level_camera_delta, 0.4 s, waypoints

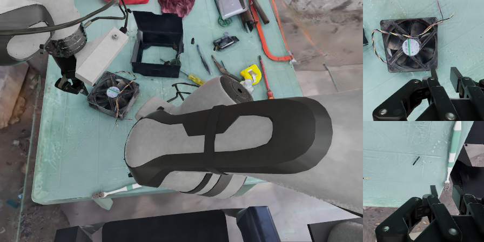R -72 607 162, -52 84 -12, 21 -1 -98, 31. L -204 575 362, 0 100 0, -45 0 -89, 28. Camera 704, 6 90 43, 100 -7 0

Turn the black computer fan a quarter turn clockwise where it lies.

R487515489499493503501 L509513506501495500501
